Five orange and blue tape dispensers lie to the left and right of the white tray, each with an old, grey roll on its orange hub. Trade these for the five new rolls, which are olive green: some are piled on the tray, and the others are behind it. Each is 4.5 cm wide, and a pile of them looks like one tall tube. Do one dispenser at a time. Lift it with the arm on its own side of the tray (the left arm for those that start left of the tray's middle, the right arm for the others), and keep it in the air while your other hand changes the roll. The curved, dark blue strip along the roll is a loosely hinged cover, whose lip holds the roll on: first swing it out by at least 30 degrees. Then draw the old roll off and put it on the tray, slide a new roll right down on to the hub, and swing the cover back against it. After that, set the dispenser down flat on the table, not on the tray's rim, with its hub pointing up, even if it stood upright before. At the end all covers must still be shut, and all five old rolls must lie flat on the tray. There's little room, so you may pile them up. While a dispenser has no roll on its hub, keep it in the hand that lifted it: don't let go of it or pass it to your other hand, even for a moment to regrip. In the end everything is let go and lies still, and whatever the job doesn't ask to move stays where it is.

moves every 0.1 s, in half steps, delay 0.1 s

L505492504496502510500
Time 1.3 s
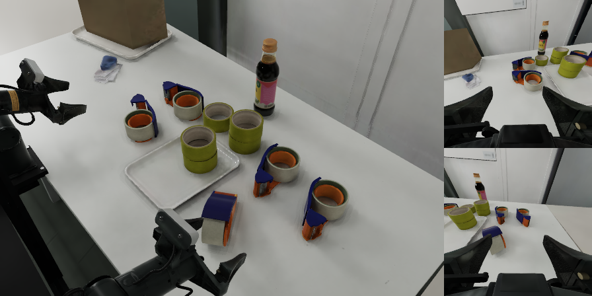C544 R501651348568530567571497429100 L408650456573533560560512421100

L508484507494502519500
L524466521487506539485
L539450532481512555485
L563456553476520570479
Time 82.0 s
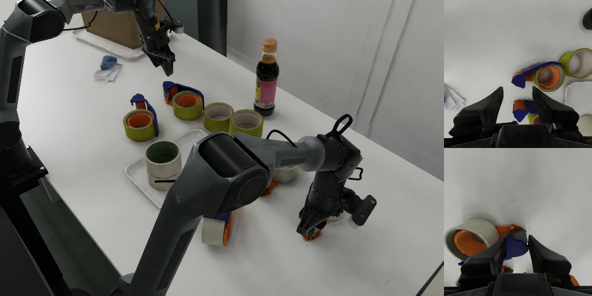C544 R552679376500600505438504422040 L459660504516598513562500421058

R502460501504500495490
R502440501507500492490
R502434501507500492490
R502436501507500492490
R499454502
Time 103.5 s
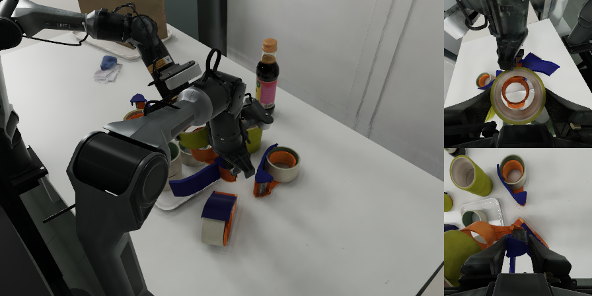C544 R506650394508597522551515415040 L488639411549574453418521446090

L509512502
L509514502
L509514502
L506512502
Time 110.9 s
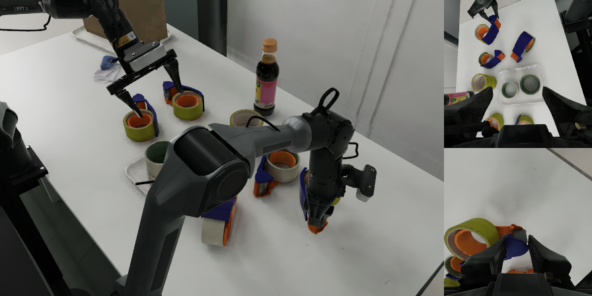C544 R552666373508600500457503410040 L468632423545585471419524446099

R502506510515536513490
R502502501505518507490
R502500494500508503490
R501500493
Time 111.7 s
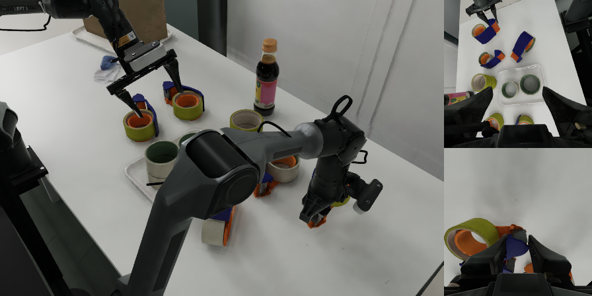C544 R553667376503600508438508422040 L468632423545585471419524446099

R501500496
hold
hold
hold
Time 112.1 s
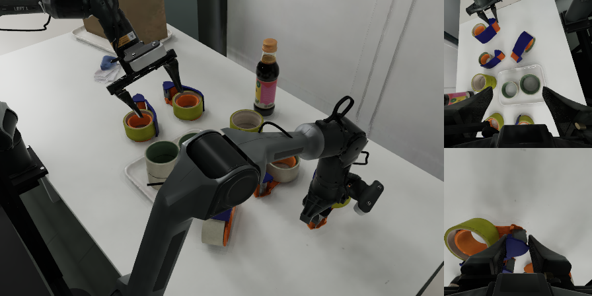C544 R553667375502600507438507422040 L468632423545585471419524446099

R500510500499498502490
R500518500
R501530498496498505490
R501536498496498505490
R501538498498498506490
R502528501
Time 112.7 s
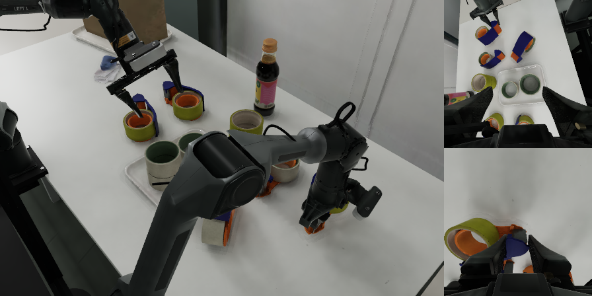C544 R552672375499600505437503422040 L468632423545585471419524446099

R504522501499498502490
R505520504
R503520503
R505518504
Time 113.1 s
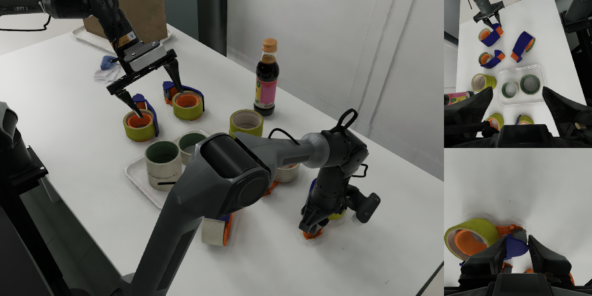C544 R552675374496600503437500422040 L468632423545585471419524446099

R505516504
R500516503
R497518500
R497516500
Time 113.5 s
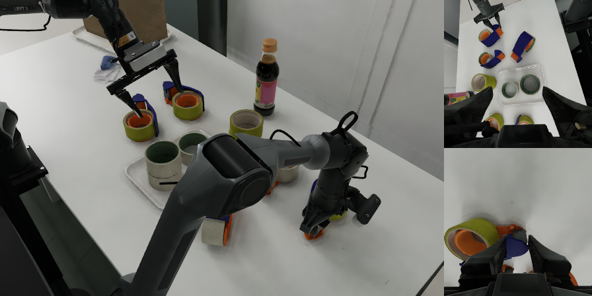C544 R553677375497600504437501422040 L468632423545585471419524446099

R497512500
R497510500500496500519
R497508500500496500519
R497508500500496500517
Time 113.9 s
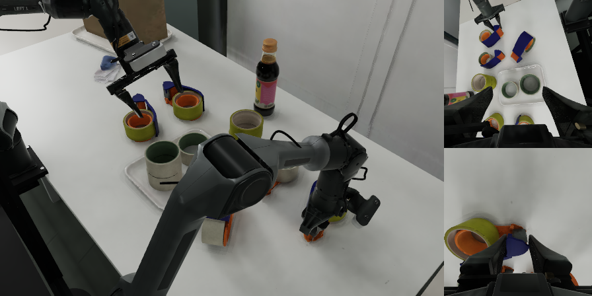C544 R553678375497600504437502422049 L468632423545585471419524446099

R496508499
R494508498
R494506498
R497502500
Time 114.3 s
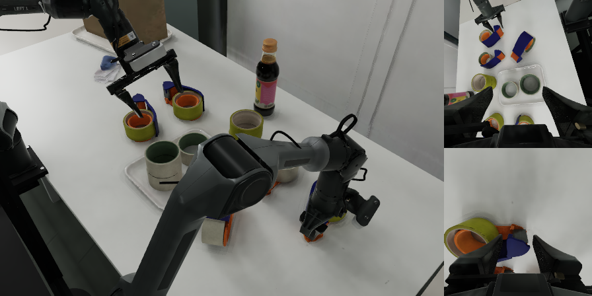C544 R553678375498600504438502421058 L468632423545585471419524446099

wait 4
R499490502
R500480500503500497500
R502450501508500491500
R502422501512500486500
R491410516515502483500
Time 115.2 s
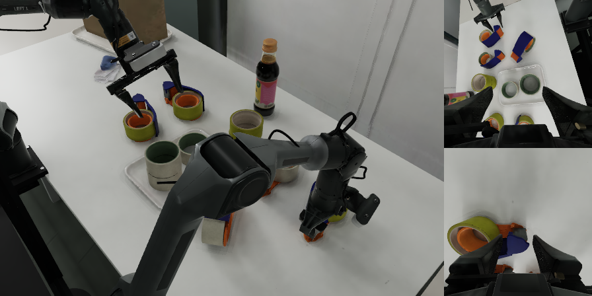C544 R553677375498600505439503421058 L468632423545585471419524446099

R479414530515504483500
R462444549509508489500
R447470566505508497500
R444488570503508500500
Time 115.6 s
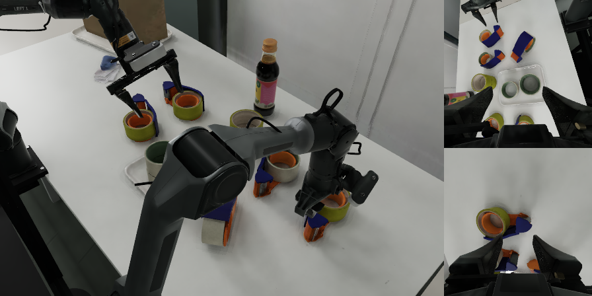C544 R550663381507599513438515423058 L468632423545585471419524446099

R443494567502510501500
R445496566501510498500
R446498564501510498500
R463496548500508497500
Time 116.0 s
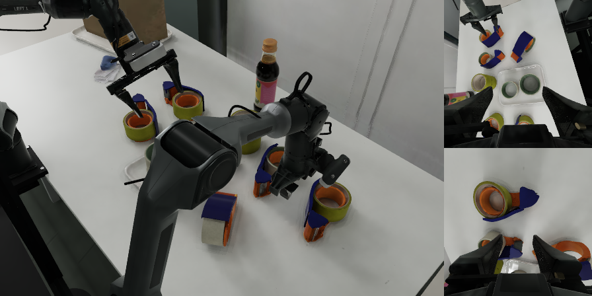C544 R541663391506599513435514425058 L468632423545585471419524446099

R469498542500508497500
R471498539500506497500
R472500534500506497500
R475500531
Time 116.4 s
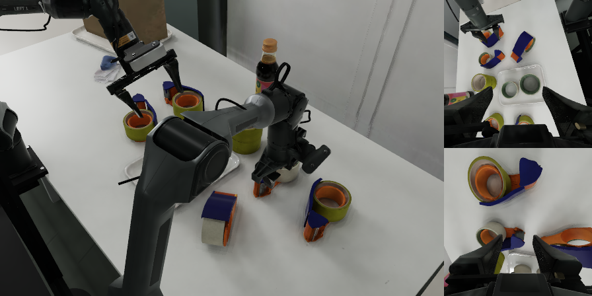C544 R532664399506599513432514428058 L468632423545585471419524446099

R482498527
R490498523
R494498519500504494500
R495498517
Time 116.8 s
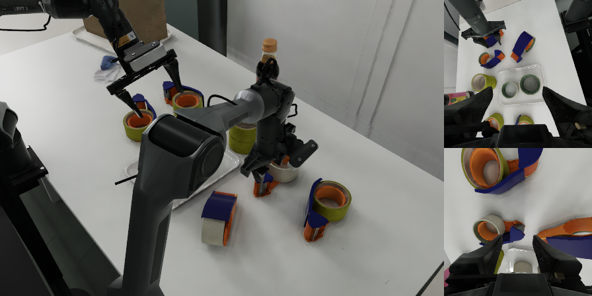C544 R528664403506599513432513428058 L468632423545585471419524446099

R495498514
R497496516
R494496516
R499496513500502497500
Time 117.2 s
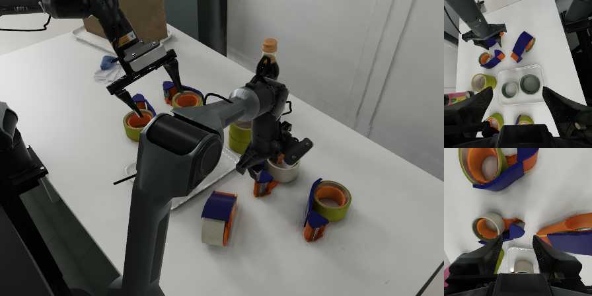C544 R526664405506599512431513429058 L468632423545585471419524446099

R503496508
R506496505
R506498502
R506498502
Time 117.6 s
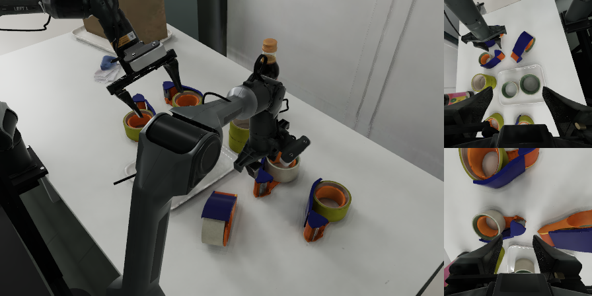C544 R525664406507599513431514429058 L468632423545585471419524446099

R506498500
hold
hold
hold
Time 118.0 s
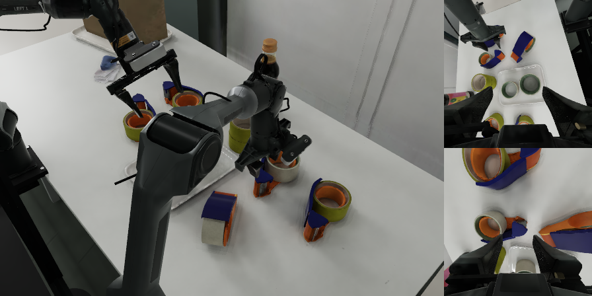C544 R526664407508599513430515430058 L468632423545585471419524446099

hold
R500510500499500502500
R500520500496500505500
R502542501492500506500
R502558501489500509500
R500566500491500511500
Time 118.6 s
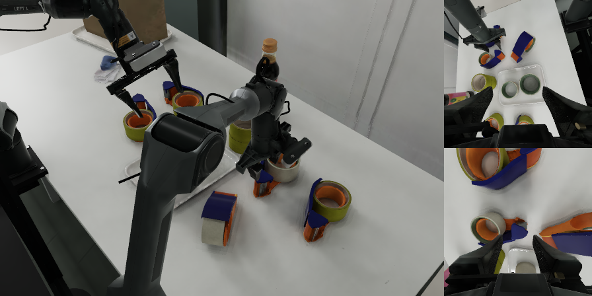C544 R526668407506599510430511429058 L468632423545585471419524446099

R500564500492500509500
R500546503
R502532504
R502516504
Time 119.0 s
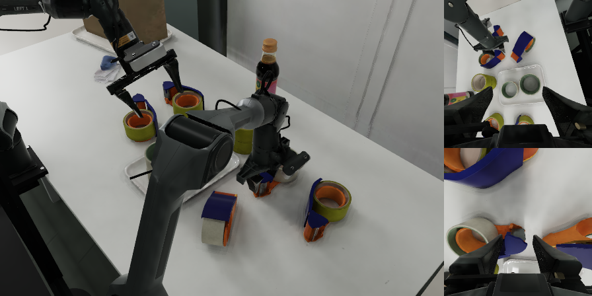C544 R526678406502600503430504429058 L468632423545585471419524446099

R500508503
R499504502
R497504500
R497504500503500503460
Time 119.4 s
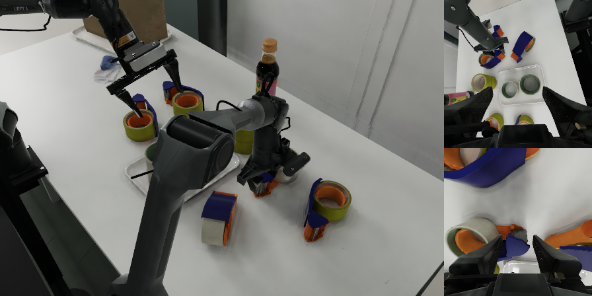C544 R526678407503600504430505429058 L468632423545585471419524446099

R498504499502500501460
R500504497502500501460
R500504497500500500461
R500504497500500500461
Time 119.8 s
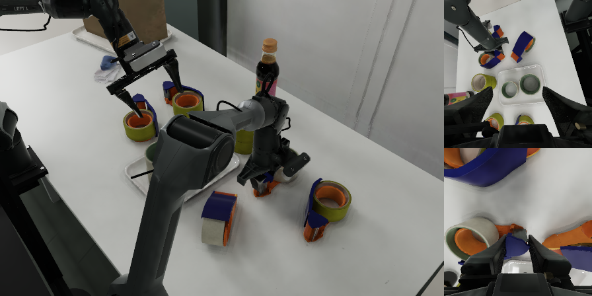C544 R526679407502600505430505429040 L468632423545585471419524446099

R498502499500500500461
R500492497
R500484497501500498490
R500462497503500497490
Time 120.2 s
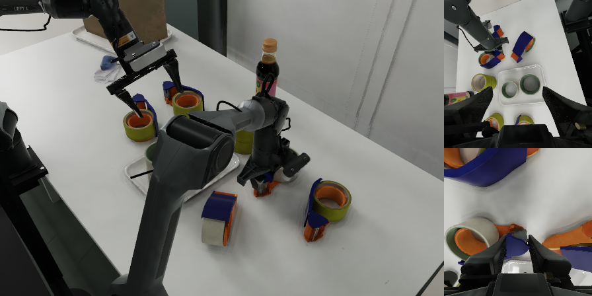C544 R526679407502600505430506429040 L468632423545585471419524446099

R501442498505500494490
R502436501507500492490
R502436504507500492490
R502450504505502494490
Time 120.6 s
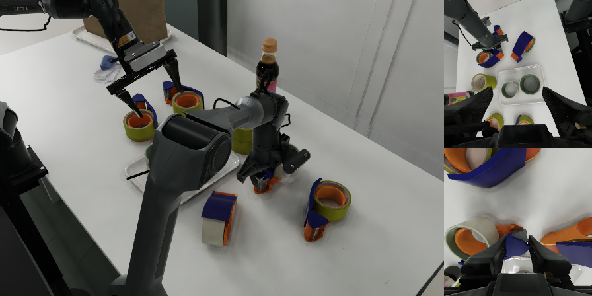C544 R526674407504600507430508429040 L468632423545585471419524446099

R503464503
R503468505
R503470505
R503470505
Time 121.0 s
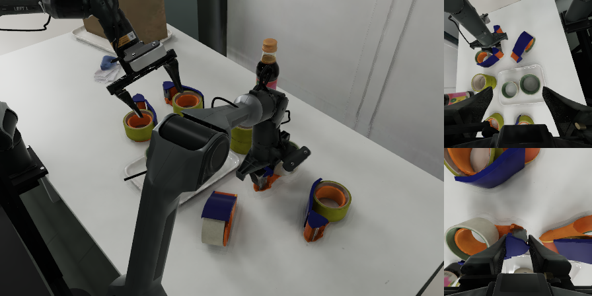C544 R526673406504600508430508429040 L468632423545585471419524446099

R503472505
R505474507
R505482507
R502490504
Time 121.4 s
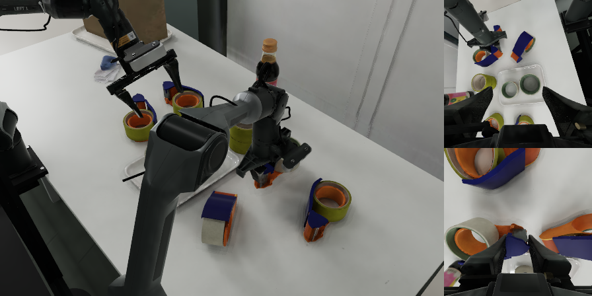C544 R526670407505599509430510430040 L468632423545585471419524446099

hold
hold
hold
R509486502504488493490
R519470503510476485490
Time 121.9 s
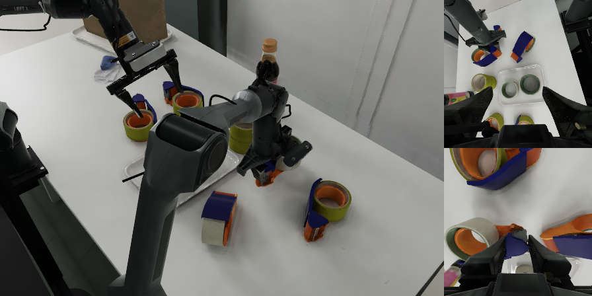C544 R527669407506599509430511429040 L468632423545585471419524446099

R535440509520450465490
R549418517529430449490
R560406526533418433490
R565402536533412423490
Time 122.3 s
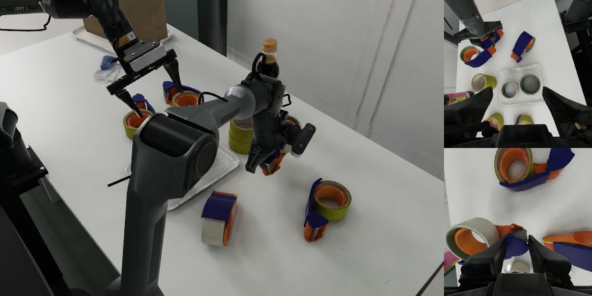C544 R529661408516597520449525418040 L468632423545585471419524446099

R555410543529416416490 L517506499502492501500
R547416549526422413490 L534512501503484503500
R531436543521442431490 L576526498503466503500
R523450534518458446490 L614538494506454502500
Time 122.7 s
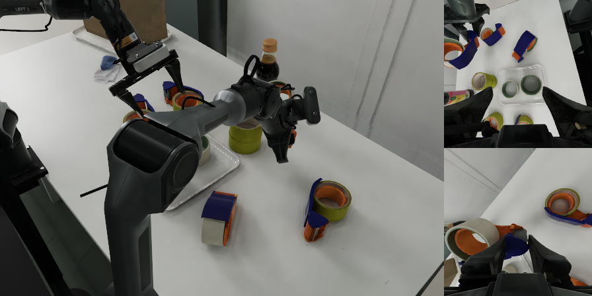C544 R537646414537579548509549413040 L469632424545585473421524444099

R515472519511478470490 L640544480503446497500
R512488508506490484490 L649546466502444491500
R512514492489486491490 L643542450498448485500
R514536481474476493490 L636536439496454480500
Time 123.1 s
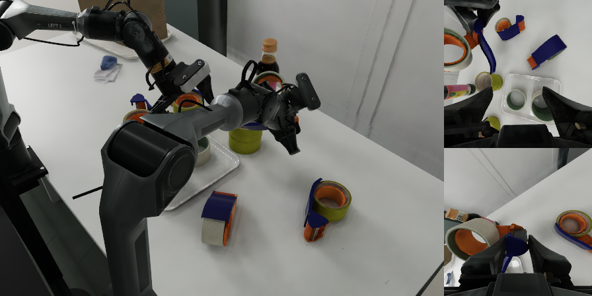C544 R539641418541569560537547420040 L491641420550586490441525423099

R514564459449454495490 L604524445495466482500
R512584444430436497490 L577514455495476482500
R497580434428422503490 L545502476498488487500
R483566429431416509490 L528494487499494492500
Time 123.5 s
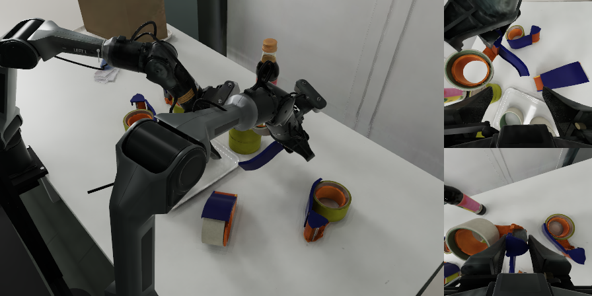C544 R540649411529583547560523423040 L506648412557582498458527414099

R475542443450430512490 L517490493500498494500
R475524459465446512490 L512492495
R484514478484470510490 L511494494
R494510492493486508490 L510496495
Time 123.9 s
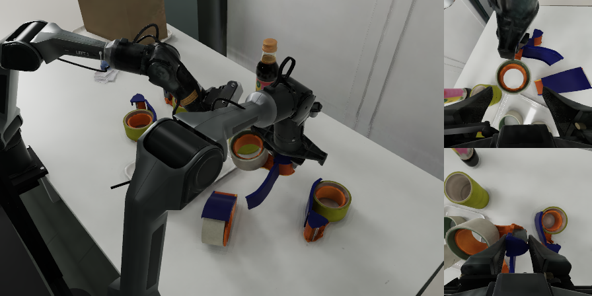C544 R537654402511595530583507445040 L508647411558581498460527413099

R501510498499496504490 L508496494
R502512501 L504498495
R502512501 L503498497
R502512501
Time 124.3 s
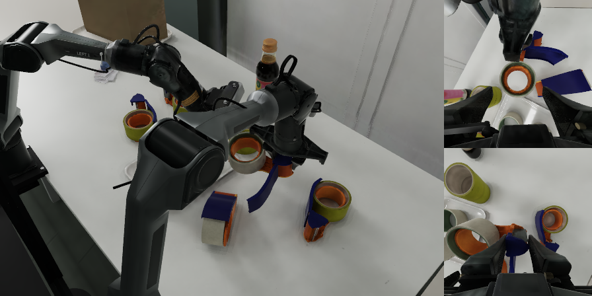C544 R536654400508596527587507450040 L509647411559581498460528413099

R502510501
R502508501
R502504501
hold
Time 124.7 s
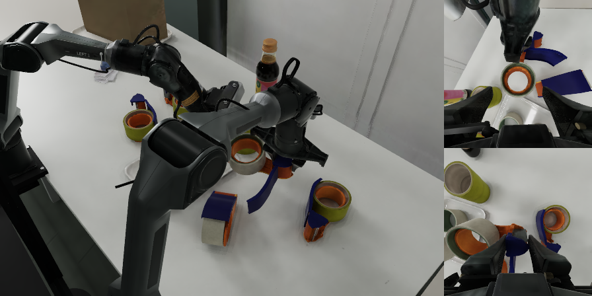C544 R536655400507596528586508450040 L509647411559580499460528413099

hold
hold
L508506499500500497500
L515512498
L527526497500502494500
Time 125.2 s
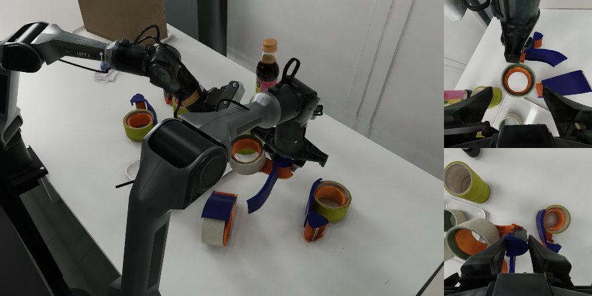C544 R536656401507596528586509450040 L509647411560580498460528413099

L537538495498502493500
L541542496
L540542497
L530532500
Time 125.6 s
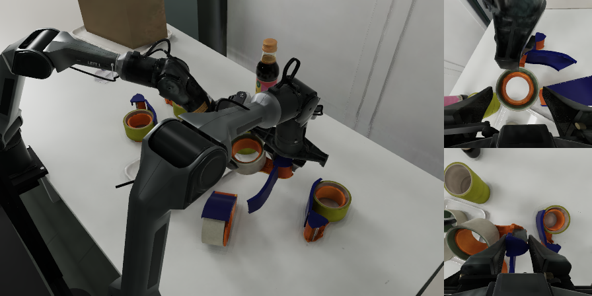C544 R536655401507596528586508450040 L514652410562578498461529413099

L521520500
L513508501
L507500501
L503498503
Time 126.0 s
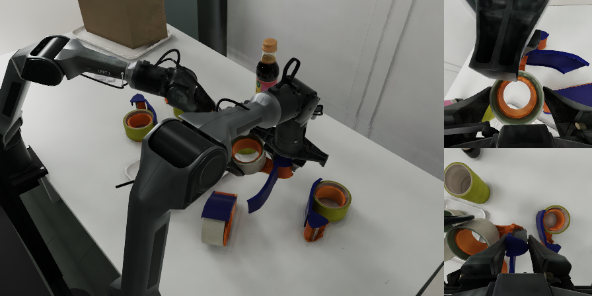C544 R536655401507596528586508450040 L518657409562578498461529413099

hold
L500498503500500500460
L500498500500500500460
L500498500500500500460
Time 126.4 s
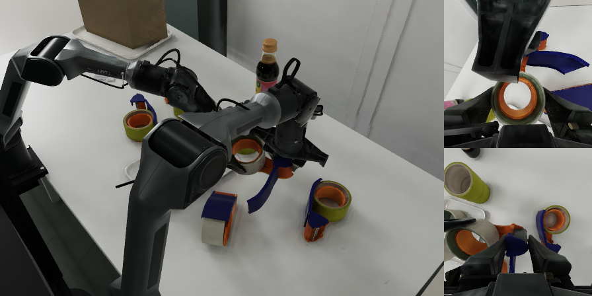C544 R536656401507596528586508450040 L518657409563578498461529413086

L500500500500500500460
L500500500500500500460
L497490497
L497478495
L494458489
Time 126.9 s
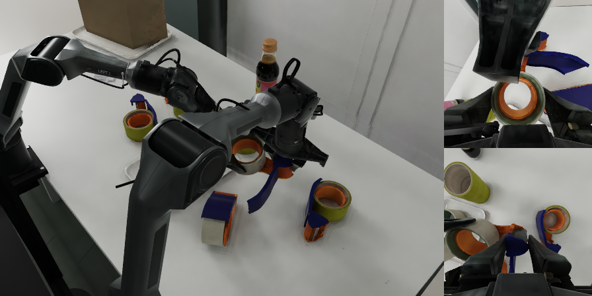C544 R536656401507596528586508450040 L518657409563578498461529413086

L489440485
L488440484
L486444485
L491460492
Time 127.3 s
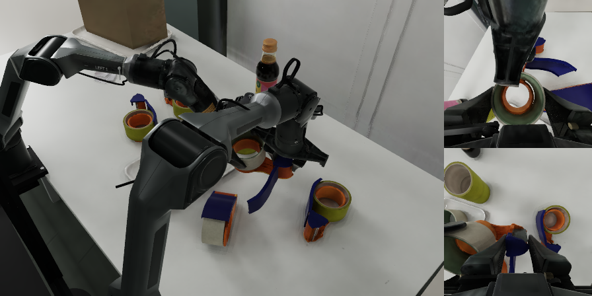C544 R536656401507596528586508450040 L518651408562578497460529413086

L493476496
L496484499
L496486499
L496486499
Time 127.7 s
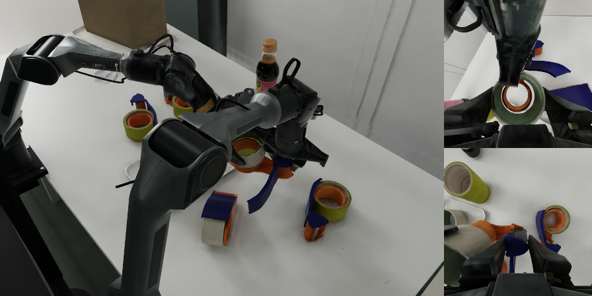C544 R537656401507596528586508450040 L517648407562578497460528413086

L496486499
L497488500
L499490502
L499496502
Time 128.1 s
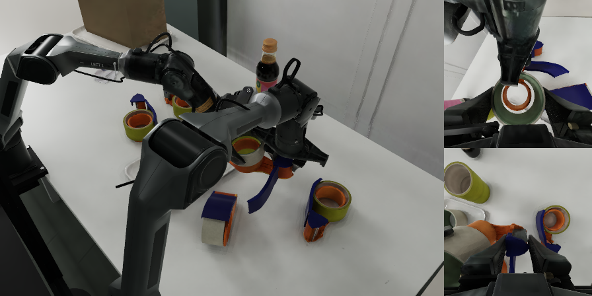C544 R537656401507596528586508450040 L517647407562578498461529413086

hold
hold
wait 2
L486502507
L474500512
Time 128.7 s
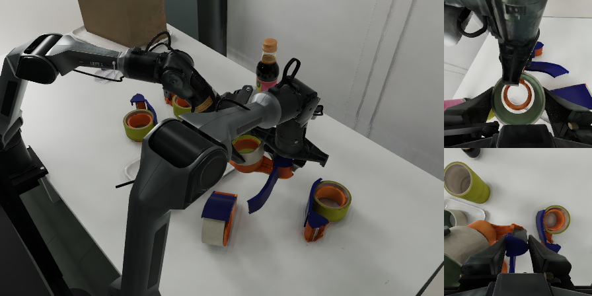C544 R537656401507596528586508450040 L517646407563578498461529413086

L445500526497498500490
L426498539
L415496561490476499490
L415494575484456500490
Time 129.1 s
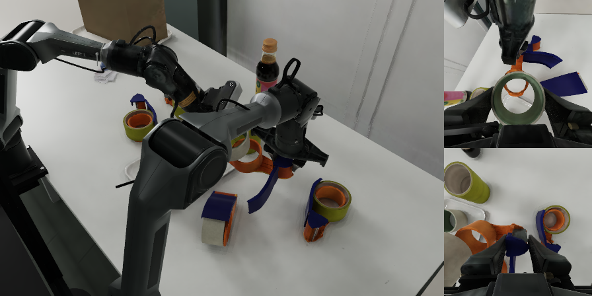C544 R537656401507596528586508450040 L509645409562578498461528412086

L424510593472422502490
L430528606466400502490
L438552616463388502490
L439570617463386502490
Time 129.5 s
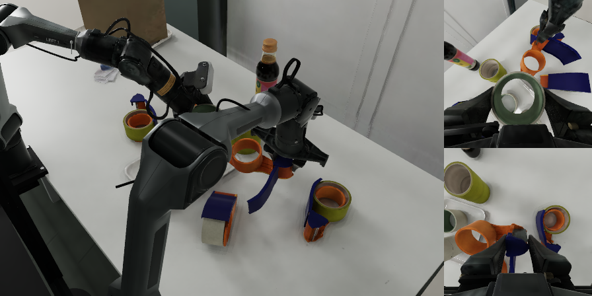C544 R537656401507596528586508450040 L494645424560579513502515401086

L451564595472410502490
L461552572479432500490
L477532541489464501490
L486522522495482503490
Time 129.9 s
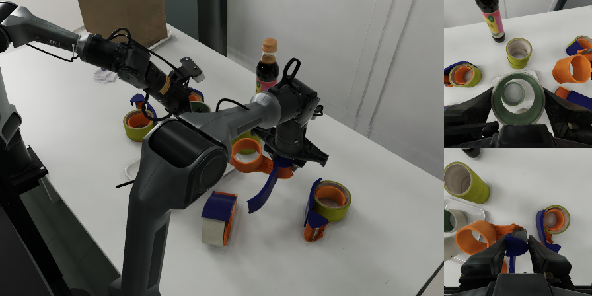C544 R537656401507596528586508450040 L487652438551582528549500413086

L492516512499494504490
L492516509
L492516509
L492516509
L493514508
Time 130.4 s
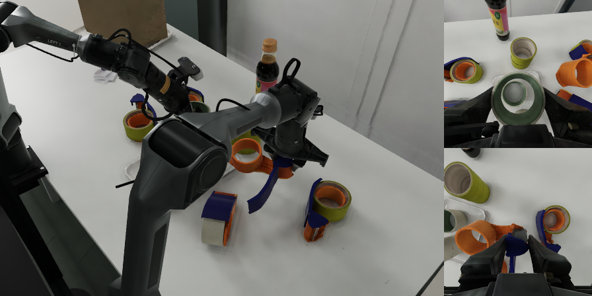C544 R537656401507596528586508450040 L486653439550582529552498415086

L495512506
L497510503
L499508502
L500504500
